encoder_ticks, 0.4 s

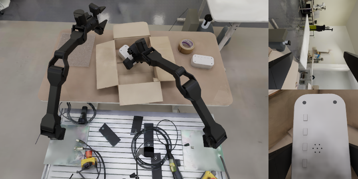R joints 40 150 127 -17 -8 -7, 504 44 57, 49 59 -64, 77 -64 0, 73. L joints -10 148 129 14 25 -88, 692 206 224, 81 -58 -7, 6 -4 100, 86. Camera -152 -21 904, 44 3 -90, 5 -100 -1
2503,3753,3489,1850,1959,1973,73,1930,3729,3516,2210,2335,1043,86

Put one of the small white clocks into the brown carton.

2505,3802,3543,1843,1961,1974,69,1932,3730,3516,2210,2336,1045,86
